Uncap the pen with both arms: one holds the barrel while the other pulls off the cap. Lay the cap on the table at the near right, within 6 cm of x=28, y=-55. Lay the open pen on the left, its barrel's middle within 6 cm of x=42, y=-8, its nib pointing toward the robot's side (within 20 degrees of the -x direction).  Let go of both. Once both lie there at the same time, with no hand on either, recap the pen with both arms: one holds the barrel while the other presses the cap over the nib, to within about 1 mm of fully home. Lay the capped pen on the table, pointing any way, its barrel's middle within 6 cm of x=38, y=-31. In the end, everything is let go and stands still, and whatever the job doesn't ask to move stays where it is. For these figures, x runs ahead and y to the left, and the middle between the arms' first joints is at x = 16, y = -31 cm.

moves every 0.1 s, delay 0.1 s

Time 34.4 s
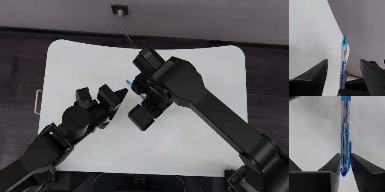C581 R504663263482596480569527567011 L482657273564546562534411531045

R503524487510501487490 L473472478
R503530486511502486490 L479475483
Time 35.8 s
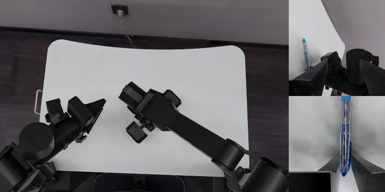C581 R505687257501600494573503568011 L471643264564546562534411531045

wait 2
R500501500500500500533
R500500500500500500534
R500500500500500500528
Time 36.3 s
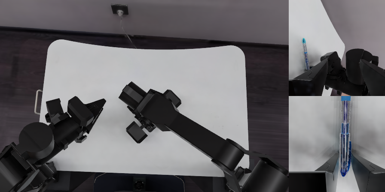C581 R505687257501600495573503568027 L471643264564546562534411531045

R500500500500500500507
hold
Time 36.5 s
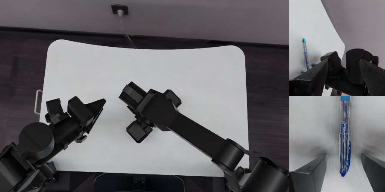C581 R505687257501600495573503568046 L471643264564546562534411531045

hold
hold
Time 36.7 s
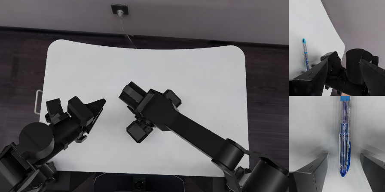C581 R505687257501600495573503568044 L471643264564546562534411531045

hold
R500494500
R500487500
R500473500
